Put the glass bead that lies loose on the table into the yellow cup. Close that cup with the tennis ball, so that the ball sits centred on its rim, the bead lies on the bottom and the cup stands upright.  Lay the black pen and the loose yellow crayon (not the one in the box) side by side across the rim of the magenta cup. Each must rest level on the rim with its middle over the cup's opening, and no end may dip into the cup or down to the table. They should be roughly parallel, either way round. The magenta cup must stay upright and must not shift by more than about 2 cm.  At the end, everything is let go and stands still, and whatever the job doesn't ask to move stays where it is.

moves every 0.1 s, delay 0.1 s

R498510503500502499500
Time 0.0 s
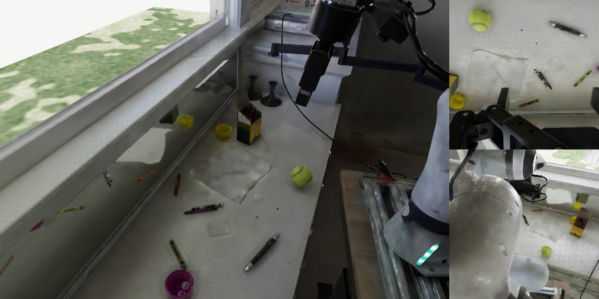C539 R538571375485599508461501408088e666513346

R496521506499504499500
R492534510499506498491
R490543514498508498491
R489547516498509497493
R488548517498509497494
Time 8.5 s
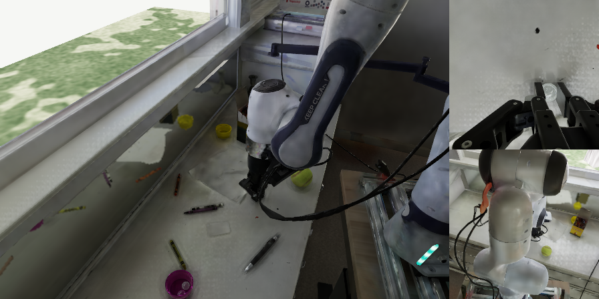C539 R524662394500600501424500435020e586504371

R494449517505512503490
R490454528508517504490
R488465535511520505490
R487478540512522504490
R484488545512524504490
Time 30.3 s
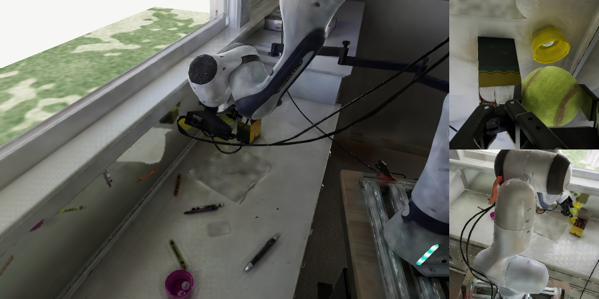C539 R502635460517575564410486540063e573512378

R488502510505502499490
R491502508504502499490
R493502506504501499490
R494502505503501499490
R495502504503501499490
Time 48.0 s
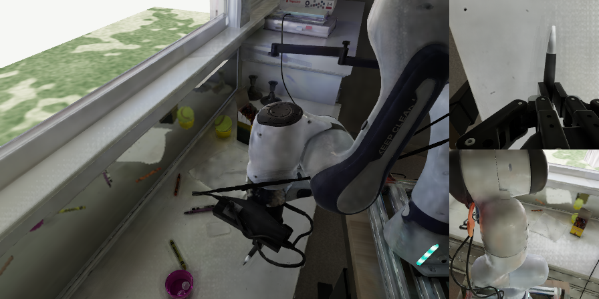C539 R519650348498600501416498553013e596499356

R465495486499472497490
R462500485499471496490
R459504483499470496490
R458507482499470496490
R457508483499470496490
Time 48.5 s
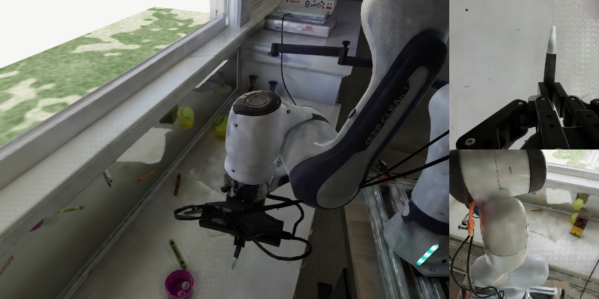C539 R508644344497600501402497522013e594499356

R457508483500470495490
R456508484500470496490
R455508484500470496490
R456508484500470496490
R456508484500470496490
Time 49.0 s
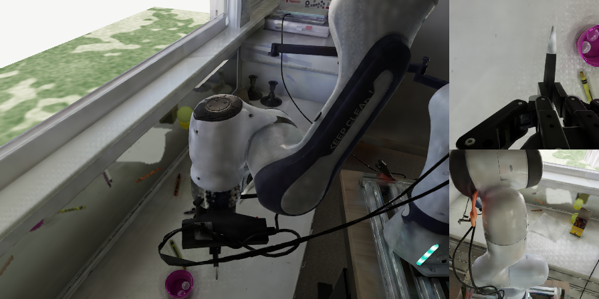C539 R494643339497600501401497485013e584503356

R456508484500470496490
R467509488499478496490
R469509490499480496490
R471509491499480496490
R472508491500481496490
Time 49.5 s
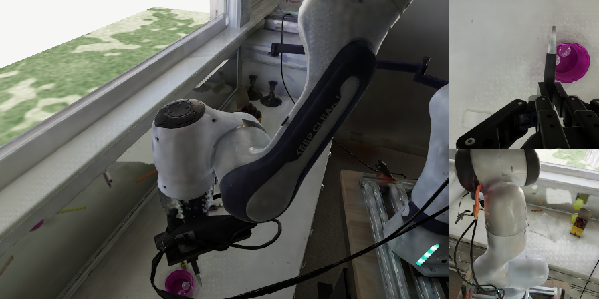C539 R482643334498600501410498457013e576507356

R478508493500486497490
R480508493499488497490
R483508494499488497490
R484508494499489496490
R484508494500490496490
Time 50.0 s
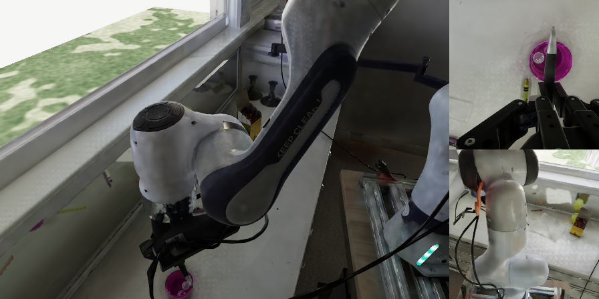C539 R476643332498600501418498443013e572510356

R485508494500490497490
R485508494499490497490
R486508494499490497490
R489508495499492497490
R491508497499495497490
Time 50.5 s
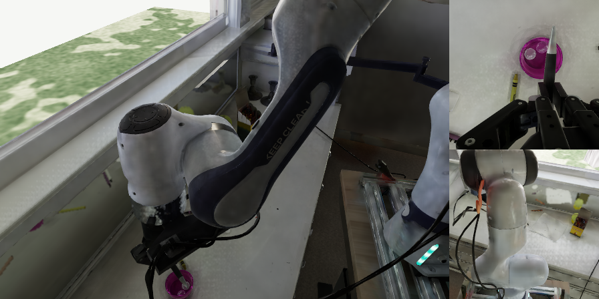C539 R472642331498600501424499435013e569512356

R494508497499496497490
R495508498499497497490
R496508498500497497490
R496508498500498497490
R496507498499498497490
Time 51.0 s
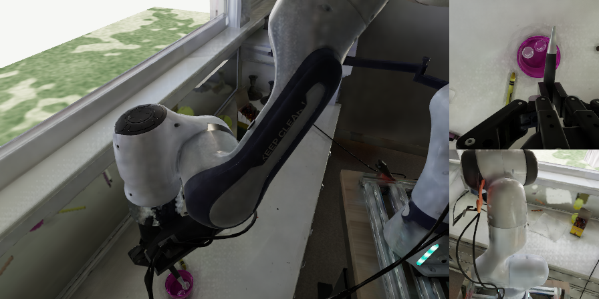C539 R471643331498600501425499433013e568512356

R496505498
R497503499
hold
hold
R502498499
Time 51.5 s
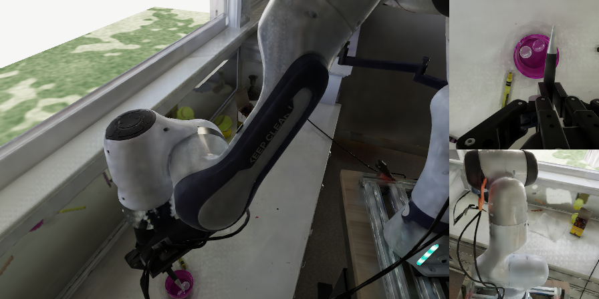C539 R470645331501600500427501432013e565515357

R502498499
R502498500
R502498500
R502498500
R502498500
R502498500
R502498500
R506505495
R510510490
R512515487
R511516486
R507516486
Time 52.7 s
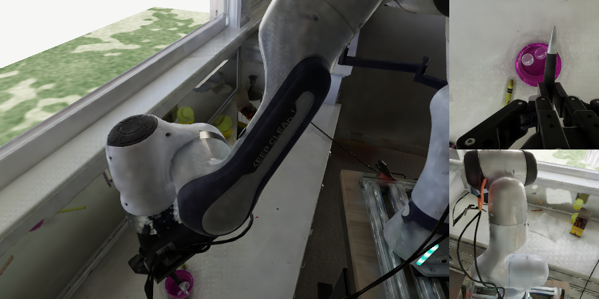C539 R472647329502600500427502431013e565515356

R504515488500502502490
R502514490500502502490
R501514491500502502490
R500514492500502503490
R499514494500502503490
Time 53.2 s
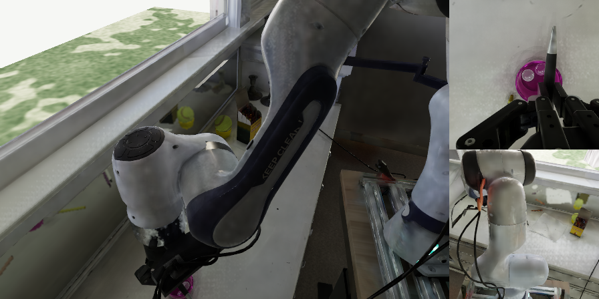C539 R475649325503600500427502431013e565515355

R498514496501502503490
R497512497501502502490
R496511498501502502490
R495509499501501503490
R495508499501501503490
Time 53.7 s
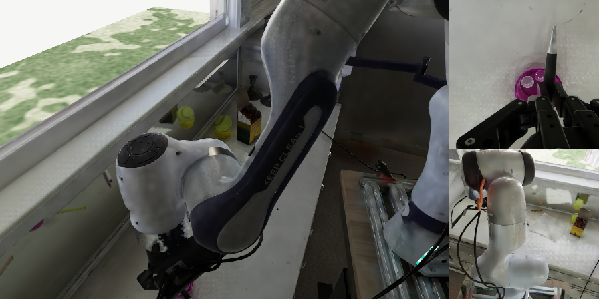C539 R476651324503600499427502432013e565515355

R495508499501501503490
R495508500501501503490
R496507500
R498506501
R499503501
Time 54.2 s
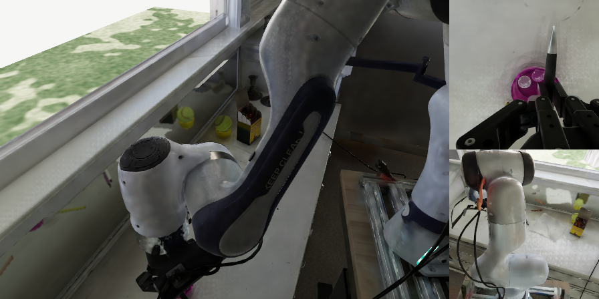C539 R475653324501600500426500432013e564516355

hold
hold
hold
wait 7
R500498500500500500514
R500498500500500500506
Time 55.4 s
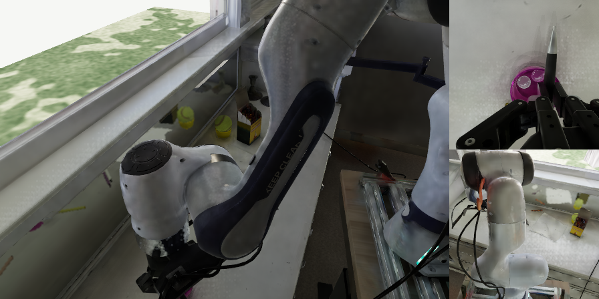C539 R475654324500600500426500432013e563516354

R500498500500500500506
hold
hold
hold
hold
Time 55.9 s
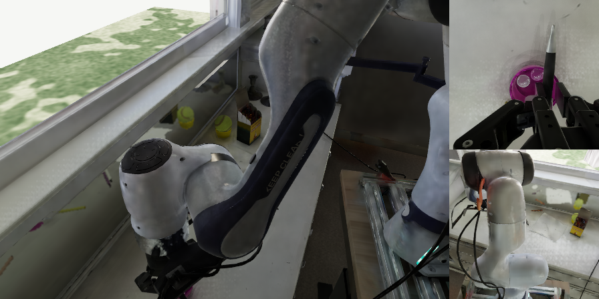C539 R475653324500600500426500432018e564516354

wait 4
R501489500
R501477501
R499474515499503498509
R498475528498505497509
R496480536496506497507
R494492542495506496500
R493501544494506496500
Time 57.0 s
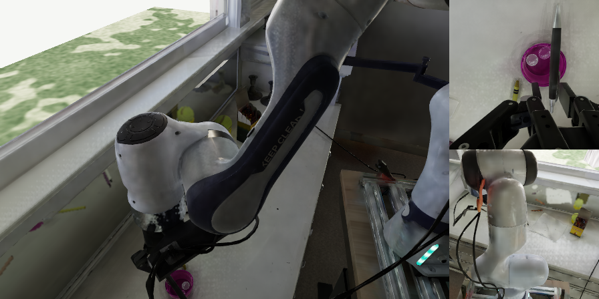C539 R473645332501600500423501436027e567513357

R492507541494506496500
R492507530495505497500
R491508524495504497500
R490509518495504497500
R490510516495503497500
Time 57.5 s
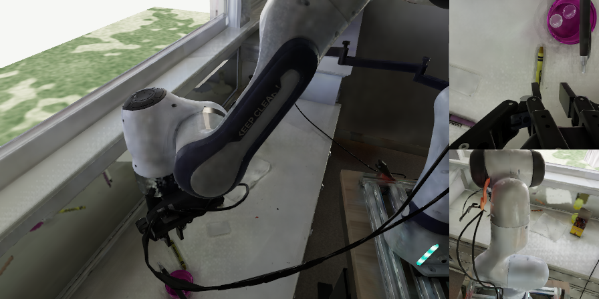C539 R472645348503600498418501443027e568513362

R490510515495503498500
R490510512495502498500
R491509509495502498500
R491508507495501498500
R491507506495501498500
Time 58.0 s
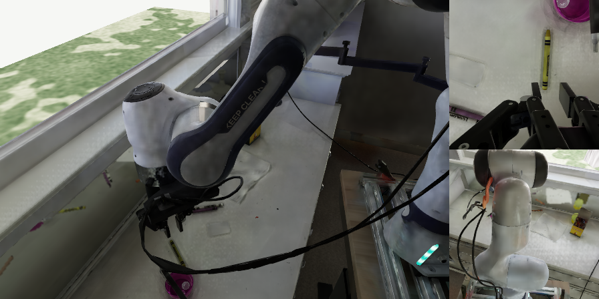C539 R471647354504600496415501447027e566514364

R491507507495501498500
R492507507496501498500
R492507505496500499500
R493506501496500499500
R493506499496500499500
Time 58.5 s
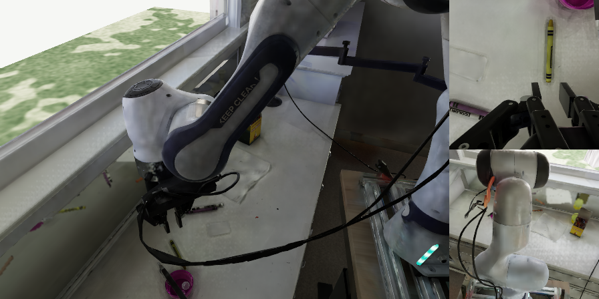C539 R470648357505600494414501449027e565515365

R493505498496499499500
R493505498496499499500
R494505498496499499500
R494505499497499499500
R496504499
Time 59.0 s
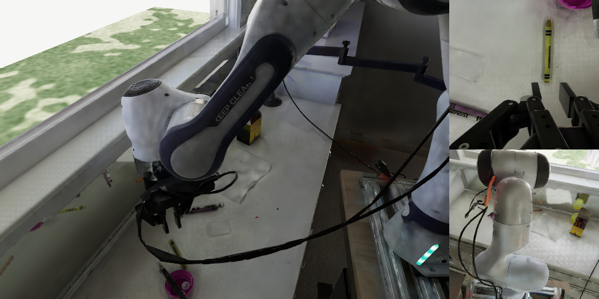C539 R469648357505600492414501449027e564516366

R497503499
R499501498
R500499498
R501498498
R502498499
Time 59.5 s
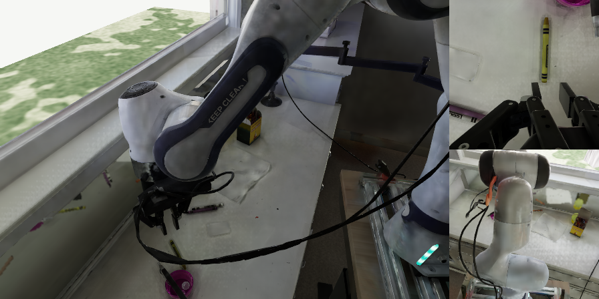C539 R468649357506599491414501448027e563518366

R502498499
R502498500
R502498500
R502498501
R502498501
R502498501
R506504492
R510510483
R512517480
R510522481
R507523485501502502500
